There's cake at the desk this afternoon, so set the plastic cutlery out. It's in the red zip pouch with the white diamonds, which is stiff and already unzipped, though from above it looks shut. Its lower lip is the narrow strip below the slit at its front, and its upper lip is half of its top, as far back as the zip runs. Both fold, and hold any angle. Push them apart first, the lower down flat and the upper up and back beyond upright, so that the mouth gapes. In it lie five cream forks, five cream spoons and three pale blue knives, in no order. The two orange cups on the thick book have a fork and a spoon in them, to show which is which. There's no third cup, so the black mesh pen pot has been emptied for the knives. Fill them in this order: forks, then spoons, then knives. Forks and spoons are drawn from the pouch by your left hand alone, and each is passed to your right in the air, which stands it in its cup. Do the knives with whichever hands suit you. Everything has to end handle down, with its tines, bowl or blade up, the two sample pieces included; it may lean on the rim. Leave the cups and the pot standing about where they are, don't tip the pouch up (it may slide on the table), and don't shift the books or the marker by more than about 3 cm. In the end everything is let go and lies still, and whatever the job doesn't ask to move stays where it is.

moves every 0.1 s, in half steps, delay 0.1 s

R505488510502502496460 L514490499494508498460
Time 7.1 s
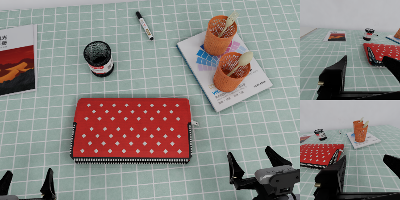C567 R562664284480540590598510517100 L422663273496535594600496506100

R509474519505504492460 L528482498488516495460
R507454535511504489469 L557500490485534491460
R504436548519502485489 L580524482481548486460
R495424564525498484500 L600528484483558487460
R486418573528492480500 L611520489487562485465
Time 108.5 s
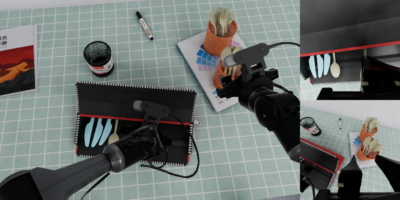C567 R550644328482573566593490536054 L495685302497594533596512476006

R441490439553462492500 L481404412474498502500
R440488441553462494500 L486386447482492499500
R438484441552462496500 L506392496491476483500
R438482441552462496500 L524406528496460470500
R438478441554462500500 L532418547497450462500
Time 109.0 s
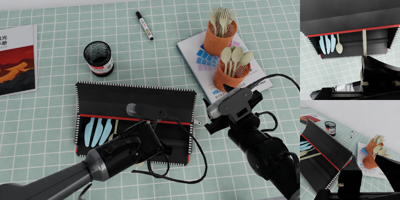C567 R539646315464549579580472553054 L495665291499598520598505482006

R438476443556462502500 L534420553497444458500
R440472443556464504500 L536420557496444456500
R440468443556466506500 L538424557494444455500
R444468447554470508500 L537434559489446457500
R450472452549474510500 L537440559487448457500
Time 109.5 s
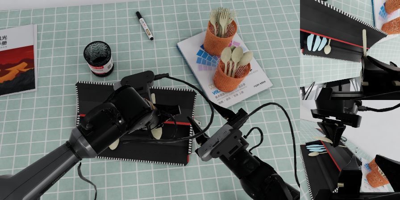C567 R527642304443517580567454558054 L503648305523594524594473519006

R461476463541480511500 L532462553485456463500
R468478469535484513500 L526478546484462469500
R476482478525488510500 L520492532488472477500
R479486480520492506500 L516496523493480483500
R487492487512494503500 L511496513497490490500
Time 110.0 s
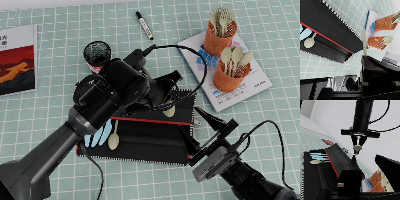C567 R520639299433494574564445553054 L509642315536590525577456546006

R492498493506496498500 L508496507500494494500
R496502498 L504496502
R496504500
R496504500
R496504500
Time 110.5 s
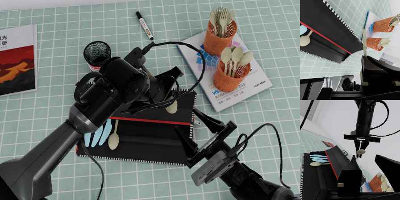C567 R519638298432490572564443552054 L510642317538588526574453549006

hold
hold
hold
hold
hold
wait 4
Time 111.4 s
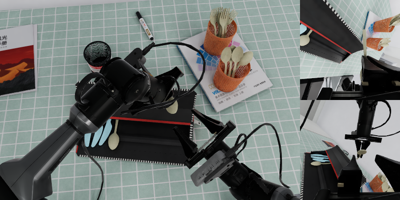C567 R519638298431491572563443553054 L510642317539588526573453549006

R491496515498504506500
R480494530497506512500
R468488544497508514500
R464482551497508514500
R469484542499506510500
R476488530499502508500
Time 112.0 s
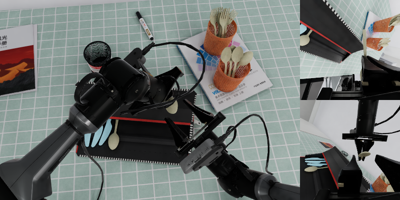C567 R513638305434490574567447552054 L510641317539588526573453549006

R487490515
R495492508
R500492502500500504460
R500494502500500504460
R498494500502500502460
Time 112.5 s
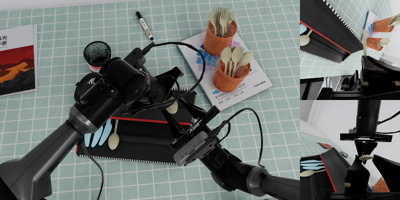C567 R511638307435489575568448552036 L510641317539588526573453549006

R498492500502500502469
R500494500502500502469
R500494502500500502469
R500494502 L484484495500500500514
R500496500 L469470488500500500509
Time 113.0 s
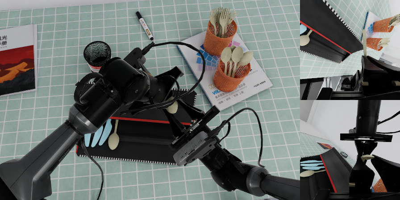C567 R511637308435489575568448552031 L510641317539588527573453549008

R513488509490504499490 L447494484507506513500
R529482516482506497490 L433526483516514525500
R553466534464514493490 L427556484521520534500
R574460550449522490490 L431568490527526536500
R586460559441528489490 L435568487527530536500
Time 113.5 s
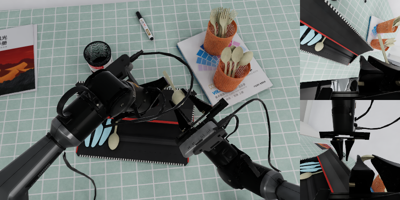C567 R516631311439496579571454553031 L499644312530590531581459541015

R593464562437532491490 L437568485527532536500
R598472560436536493490 L437568483525534536500
R600476558438538495490 L435570481521536536500
R598482554440538497490 L434572475517538537500
R598486554442540501490 L432576469515538537500
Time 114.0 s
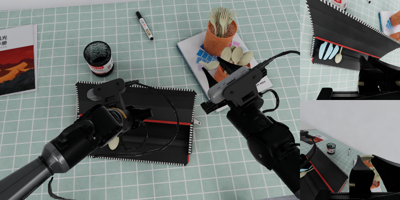C567 R535620324460530587583472548031 L485659307515591539596477516015

R594498556441540505490 L435574465509534533500
R592508555439542505490 L439572465504530530500
R584520553441540507490 L454566478500522524500
R578526550445538510490 L465564491501516518500
R565534543451532508490 L479558508501510510500
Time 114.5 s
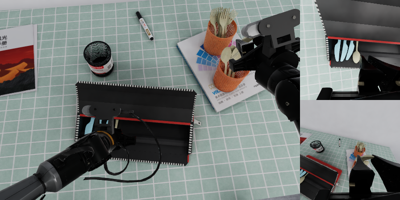C567 R553615337483560578596491528031 L473674300504591540600497495015

R551536536457526507490 L490560519500506506500
R532532523467518505490 L496550522
R523526514478512504490 L497540518
R512518505486506503490 L495526512
R506512498492502501490 L494518506
